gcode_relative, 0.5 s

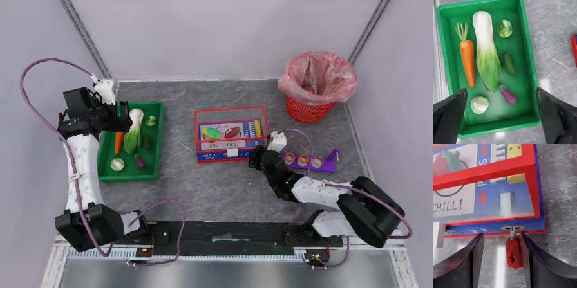R 288 -120 81, 90 19 -40, 7 -95 -30, 42. L 327 365 258, 76 -9 -64, -13 -99 -1, 81. Camera -159 7 949, 49 3 -87, 1 -100 -3

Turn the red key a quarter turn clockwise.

T1 G91 G1 X-1.2 Y3.6 Z-1.8 A-20.3 B-2.2 C0.4 S42.3
